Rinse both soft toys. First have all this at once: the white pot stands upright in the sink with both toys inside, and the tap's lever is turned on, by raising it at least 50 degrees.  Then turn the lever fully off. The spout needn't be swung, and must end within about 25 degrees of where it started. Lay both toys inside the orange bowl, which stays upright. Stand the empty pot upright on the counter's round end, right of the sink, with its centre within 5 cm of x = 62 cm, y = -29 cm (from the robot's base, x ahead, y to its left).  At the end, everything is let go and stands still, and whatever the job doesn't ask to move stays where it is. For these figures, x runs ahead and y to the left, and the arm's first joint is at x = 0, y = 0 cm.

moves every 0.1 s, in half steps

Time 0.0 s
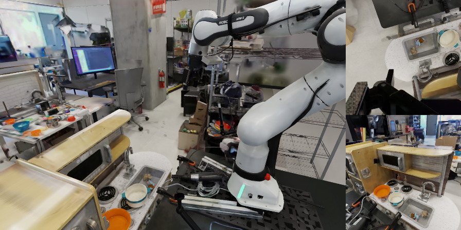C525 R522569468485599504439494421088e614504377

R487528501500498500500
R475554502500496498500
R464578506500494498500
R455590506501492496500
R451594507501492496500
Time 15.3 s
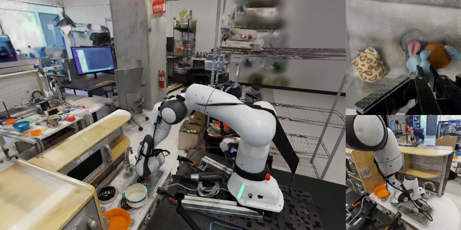C525 R449734472487599506473502404011e509578435

R502500499500500498488
R502500499500500498490
R502500499500500498491
R502500499500500498491
hold
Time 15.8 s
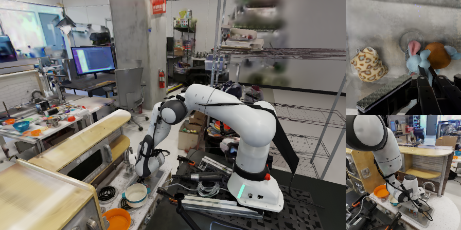C525 R449734471487599506473502404008e509578435

R504500501
R503500503
R504500501
R506462499
R511426497
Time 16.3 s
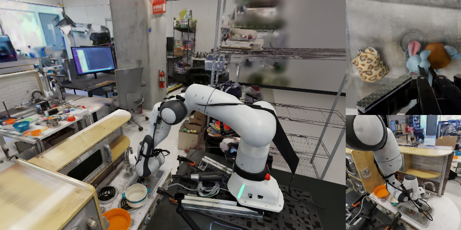C525 R449733472488599507474503404008e509576434

R514386493498506500492
R517356490497510497492
R520334486495518495492
R525326483492526492492
R526328459492532492492
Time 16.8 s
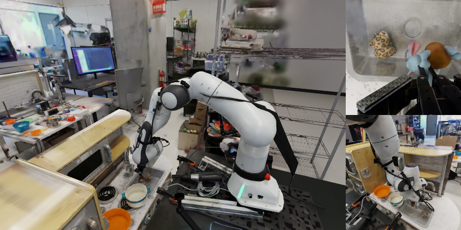C525 R447712474489599507466502406008e510558431

R528336435490536491492
R530374409490536489492
R532410393492534490492
R533438391494532492492
R533462391494530492492
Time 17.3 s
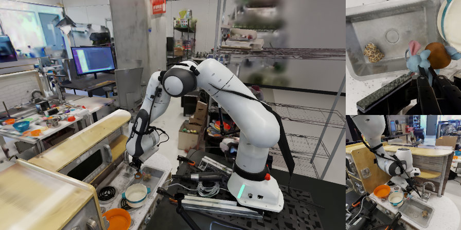C525 R448694459495600504448500415008e511540419

R530474394494528492492
R527480404493526494492
R523482431495520495492
R520482441497516497492
R520482451497516497492
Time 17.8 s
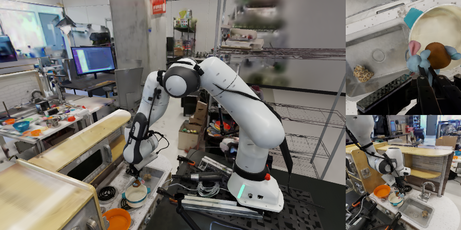C525 R449693443498600502437501422008e510537409

R520482453497514497492
R519482457497512497492
R516480461497510497492
R516480467497510497492
R515482471496508499492
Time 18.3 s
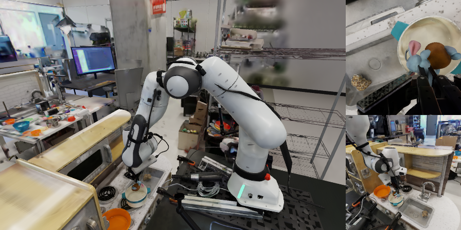C525 R450693437500600502433501426008e510536405

R517482473496508499492
R517484473496508499492
R515484473496506499492
R514484477496506499492
R514482483
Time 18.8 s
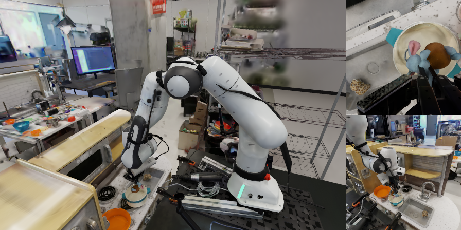C525 R450693434500600501431501428009e510536404

R513482487
R515482489
R514482491
R514484491
R513484491
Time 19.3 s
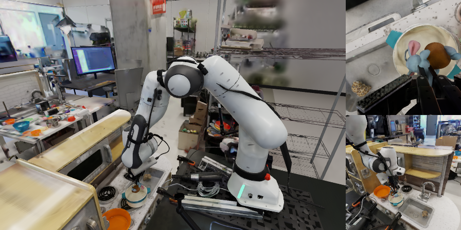C525 R451692434500600501430501429009e511535404

R508488492
R503494495
R501498496
R499504498
R497504497
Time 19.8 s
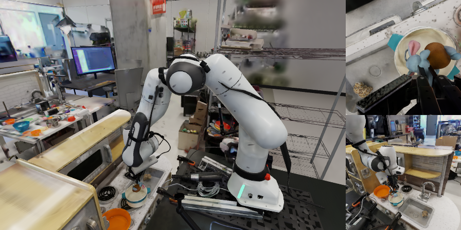C525 R452690433500600500429500429009e512533404

R496504499
R496504499
R498504501
R498504501
R497504503
R497504503
R497504503
R498534501
R500560500
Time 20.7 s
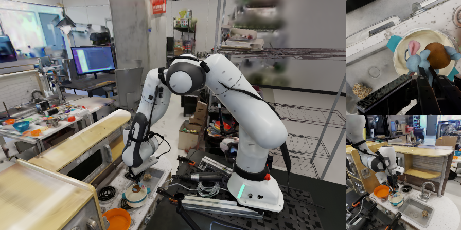C525 R452691432501600499429500429009e511534404

R498572500
R495578505
R490574508
R487566509
R486556509
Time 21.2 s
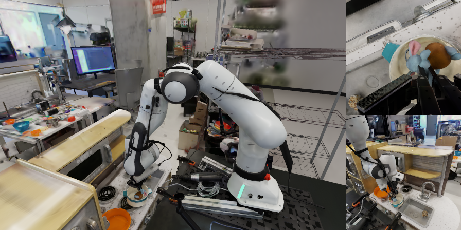C525 R454702431502600499429501430008e507541405

R486546509
R486538507
R486532507
R486526507
R488526507
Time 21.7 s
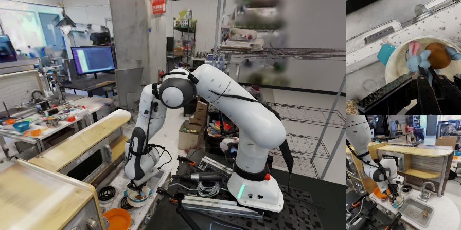C525 R454707431502600499429501430008e506546406

R488526507
R490528508
R490524508
R490520508
R488514507503498505514
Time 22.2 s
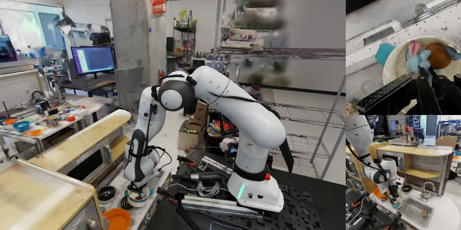C525 R454710431502600499429501430009e505548407

R488510507501498504513
R490508506501498502513
R495506505
R497504503
hold
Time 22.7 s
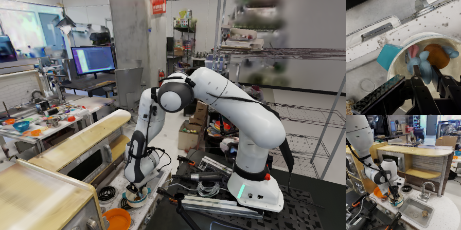C525 R453711432500600500430500429022e504549407

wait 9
R500464500
R502430500
R504414519504490499500
R511410538507480496500
R523432559513466491500
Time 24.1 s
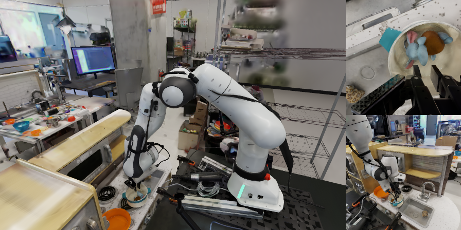C525 R449703436498600502434500425022e506545407

R529456575515458487500
R531478586518452486540
R530492590520450486540
R525498592520450486540
R520504595522450487540
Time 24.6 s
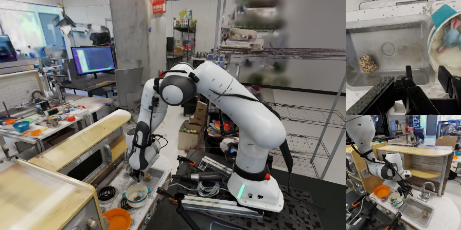C525 R453699451501599513458512410047e507543408

R513508598521448489533
R506512602523448491524
R501512597521450491515
R501512589518456492506
R500512576516462494500
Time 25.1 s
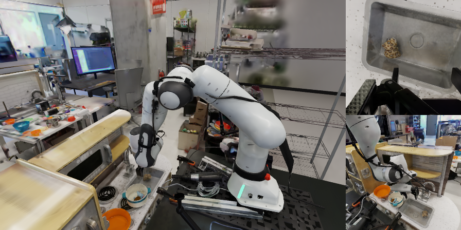C525 R454700467500597524487524404076e506547411

R497508555511474497500
R497508547509478496500
R496506540509480496500
R496504540509480496500
R499504539509484498500
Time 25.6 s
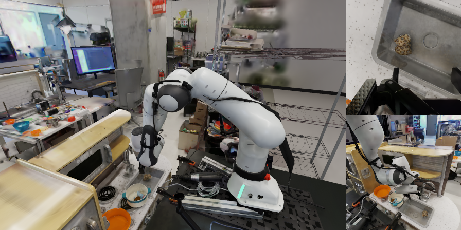C525 R454701474499596528499528404075e505549413

R499504537509484498500
R500504535509486498500
R500504535507486498500
R500502533507486498500
R499502529506490499500
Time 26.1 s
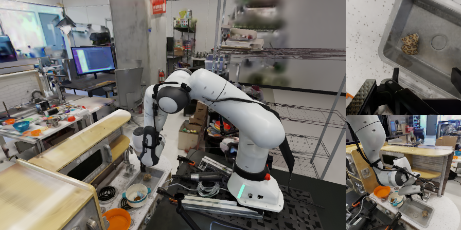C525 R454702478497595531506531405075e505551414

R499502522504494499500
R498502516504496499500
R499502514
R499500512
R499500512
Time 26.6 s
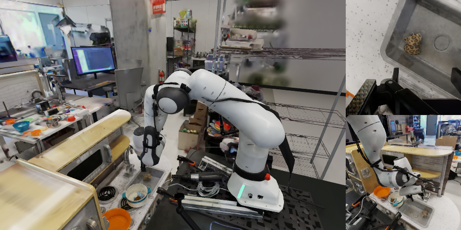C525 R454702479497595532508532406075e505551414

R500500510
R500500508
hold
hold
hold
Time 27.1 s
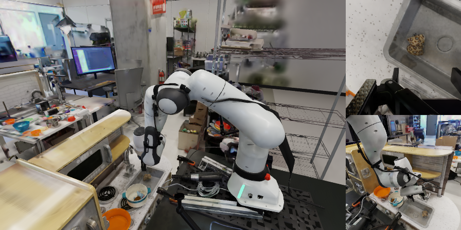C525 R454702480497594533509533406075e505552414

hold
hold
R498528508500504500487
R498556518500506502487
R498582526500508502490
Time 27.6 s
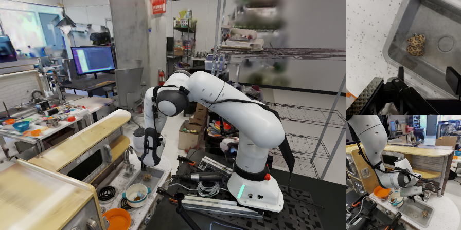C525 R455705481498594533507533406062e504555415

R498572524499508504500
R494580525499508506500
R488584526497510505500
R486582523497510505500
R484588525497508505500
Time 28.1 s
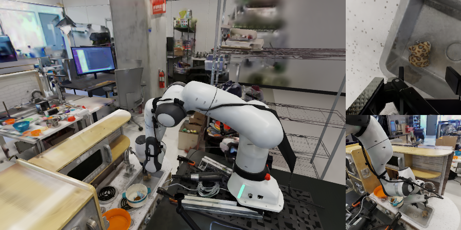C525 R455719486498594534503534406062e503568419

R486588525495506505500
R485570519495506503500
R486564517495504503500
R486554515495504503500
R487550511495504503500
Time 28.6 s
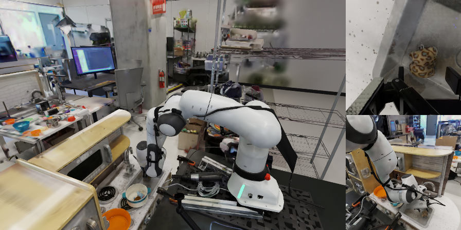C525 R454730490497594534503534406062e504580423

R489544510496506501500
R492538508496506501500
R494532507496506501500
R494528507496506499500
R497522503494506499500
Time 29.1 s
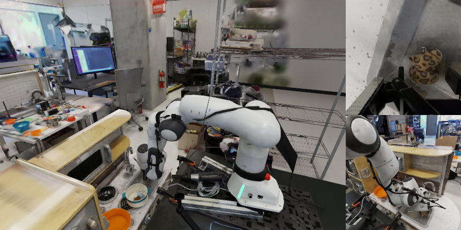C525 R454736492496594535502535406062e505587424

R497520503494506499500
R497520503494506499500
R497522503494506499500
R498518501494506499500
R498514500494506499500
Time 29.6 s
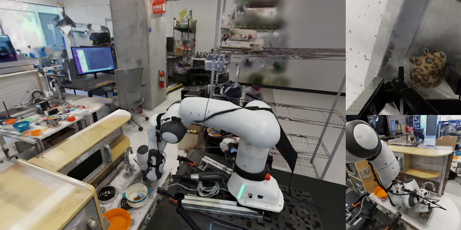C525 R453739493496594535502535406062e506590425

R499508498494506499500
R499506498494506499500
R500504498494506499500
R501504496494506499500
R500504498
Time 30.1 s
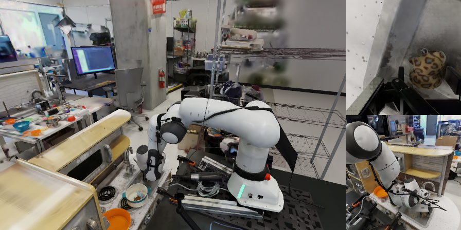C525 R453739493497594534500534406062e506591426

hold
hold
hold
hold
hold
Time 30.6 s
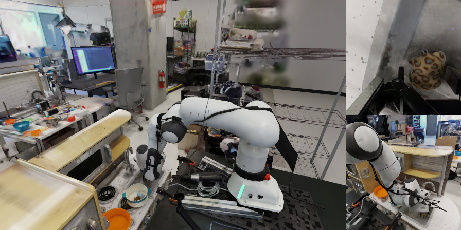C525 R453740493498595532500532405062e506591426

hold
hold
R500498498500500500460
R500498498500500500460
R500498498500500500460
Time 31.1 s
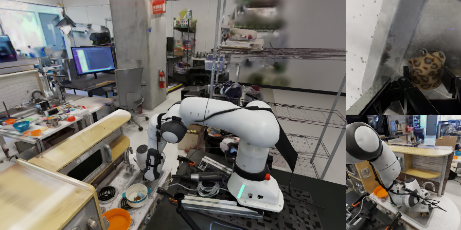C525 R453740493498595532500532405045e506591426

R500498500500500500460
R500498500500500500460
R500498500500500500465
R500498500500500500465
R500498500500500500465
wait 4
R503464488
R504430476
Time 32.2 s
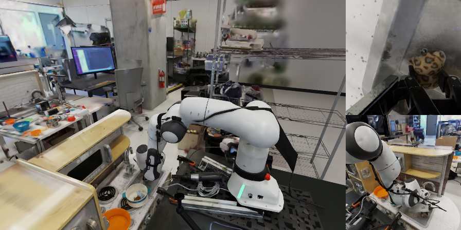C525 R453739493497595532500532405035e506589426

R505394470500502502490
R508368465497502503490
R514348468493506504490
R521338474488510505490
R523336464484512508490
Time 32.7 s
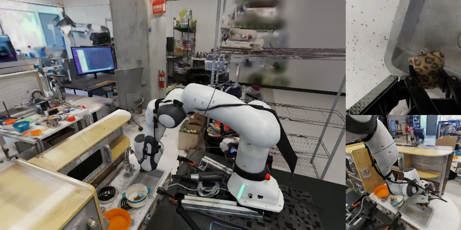C525 R450718491495595531496530405035e505570425

R524340452479512509490
R524370428480512507490
R522398409480512505490
R521426398483510504490
R517452389485510504490
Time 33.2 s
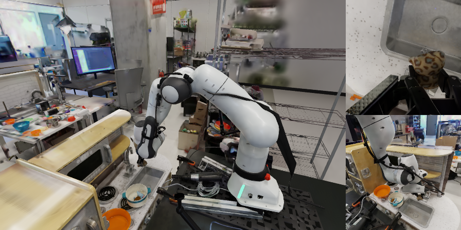C525 R449698480491597521489520403035e510548425

R514470390487512503490
R511478394489512503490
R507484395491512504490
R505486396492512506490
R501486402494512507490
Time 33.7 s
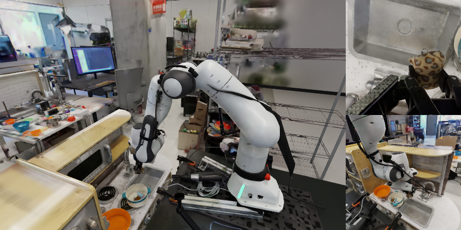C525 R449697460490599513485512402035e511542420

R501486402494514509490
R501484403494514509490
R501484410494512507490
R503484435497510505490
R503484445497510505490
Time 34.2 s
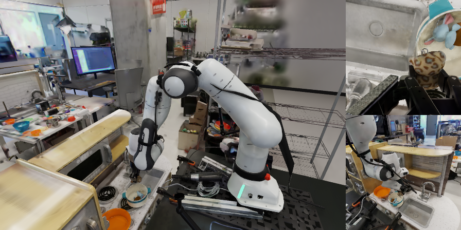C525 R447697444488599509480507402035e510540414

R503484455499510506490
R504486458499510506490
R505486462499508506490
R504488466499508504490
R505486472499508504490
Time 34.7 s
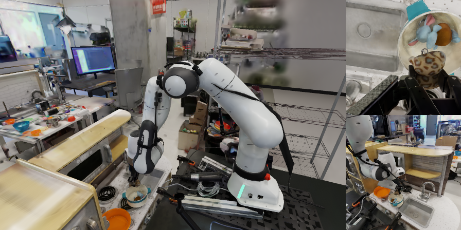C525 R446696437486599508478504403035e510539412

R504486476499508504490
R504486476499508504490
R506486477499508504490
R505488479501506504490
R506488485501506504490
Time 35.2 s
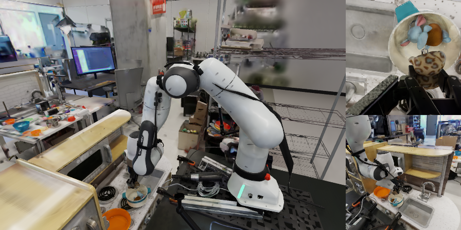C525 R446696433486599506477503403035e510539411

R507488489501506504490
R506488493501506504490
R507488498501506502490
R507488498501506502490
R507488498501506502490
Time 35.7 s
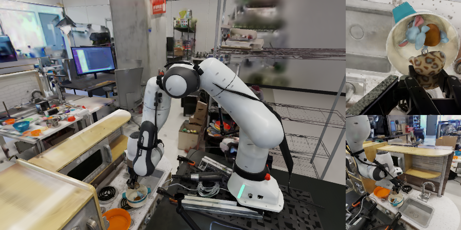C525 R446696432485599506476503403035e510539410

R505488497
R505490497
R504494501
R503498505
R501500506
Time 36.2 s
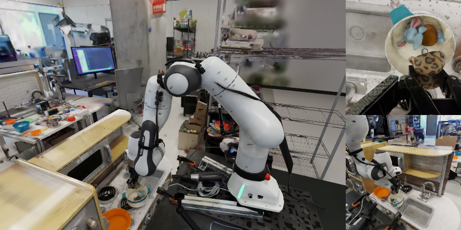C525 R447694432485599507474503403035e510537409

R499502504
hold
hold
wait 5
R497508503493514496490
R496512507485528494490
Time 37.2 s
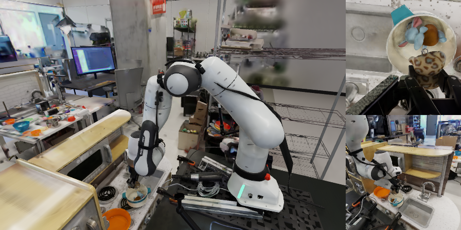C525 R447695432485599507471503404035e510537409

R496518509478538490490
R492520508472544489490
R490524508470546489490
R486526507470546489490
R485530504470546489490
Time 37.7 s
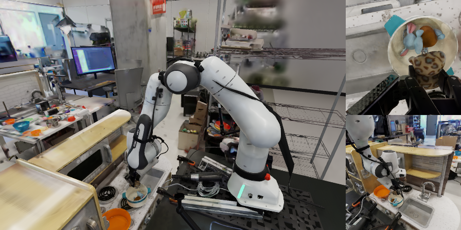C525 R448696435492600497446493416035e511538416

R485530501468546488490
R484530500468548488490
R484530500468548488490
R482528500467548490490
R482528498467548490490
